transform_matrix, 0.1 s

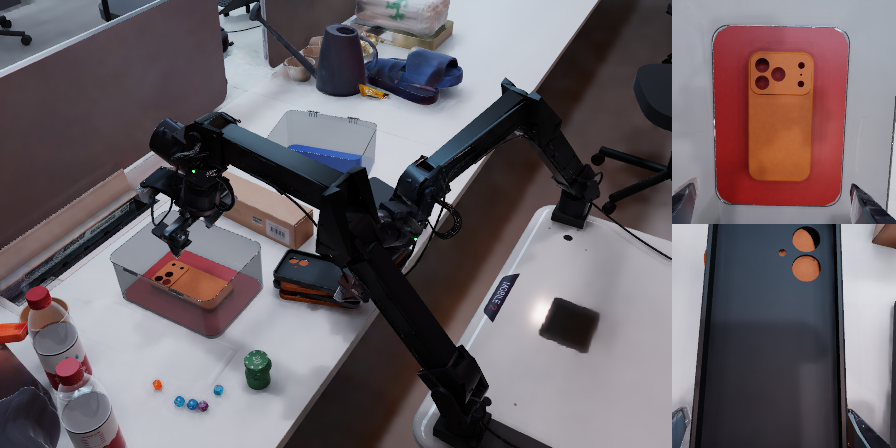R 286 152 50, 53 12 -84, 22 -98 0, 88. L 523 286 142, 32 2 -95, 6 -100 0, 87. Camera -120 866 853, 40 -66 -63, -85 -52 0
right matrix: 0.821 0.216 0.529 0.286 0.180 -0.976 0.120 0.152 0.542 -0.003 -0.840 0.050; gripper: 0.088
left matrix: 0.946 0.060 0.317 0.523 0.058 -0.998 0.017 0.286 0.318 0.002 -0.948 0.142; gripper: 0.087

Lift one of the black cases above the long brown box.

right matrix: 0.811 0.201 0.549 0.290 0.167 -0.980 0.113 0.150 0.560 0.000 -0.828 0.054; gripper: 0.089
left gripper: 0.088
